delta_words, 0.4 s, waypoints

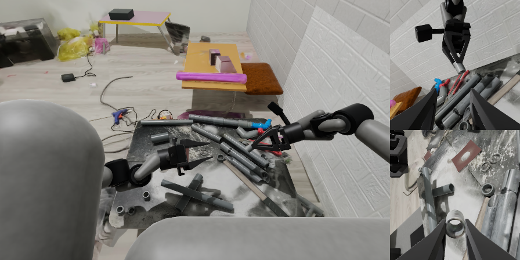R 182 479 378, -88 47 -2, 31 62 72, 20. L 26 439 327, 97 3 24, 19 53 -82, 36. Base. Camera 611, -1 73 68, 100 2 0

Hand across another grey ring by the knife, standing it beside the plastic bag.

R left 33 up 17 near 15 tipnear 6 cw 2 tipleft 15 close 5 L right 25 up 2 away 5 tipright 1 open 1 B500500500
